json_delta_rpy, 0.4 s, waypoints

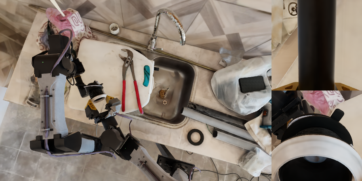R 251 232 241, 72 68 -13, 45 -60 -66, 76. L 356 389 210, 13 23 -96, 64 -76 -10, 27. Camera 258 67 858, 12 3 -99, 26 -97 0

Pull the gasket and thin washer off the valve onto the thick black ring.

{"right": {"position": {"x": -19.6, "y": -18.9, "z": 8.0}, "rotation": {"roll": 0.3, "pitch": -0.3, "yaw": -0.2}, "grip": 0.76}, "left": {"position": {"x": -1.3, "y": 1.8, "z": 0.0}, "rotation": {"roll": 0.4, "pitch": 0.0, "yaw": 0.4}, "grip": 0.00}}
